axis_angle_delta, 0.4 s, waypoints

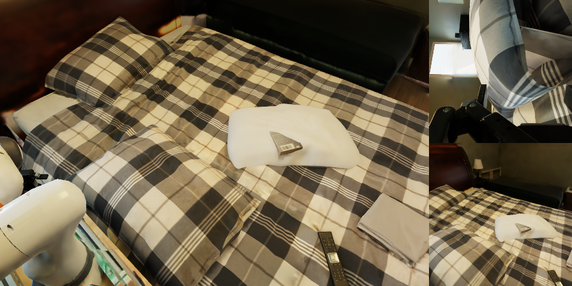R 80 444 344, 71 -70 -10, -10 4 -99, 87. Camera 117 -393 1230, 48 42 -77, 66 -75 0

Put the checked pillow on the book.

position: 0.5 0.8 -1.7; rotation: 0.18 -0.72 0.67 3.2; gripper: 8.7
